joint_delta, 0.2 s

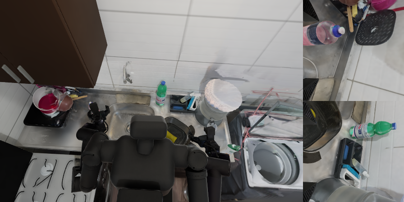R joints 58 -7 -45 -159 -27 42 33, 267 -326 371, 78 23 -58, 27 -96 -2, 103. L joints 26 15 24 -150 54 57 45, 386 384 356, 77 35 -54, 41 -91 0, 103. Camera -188 -29 1452, 52 2 -85, 7 -100 2

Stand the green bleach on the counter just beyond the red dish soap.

L481504479512502504503499
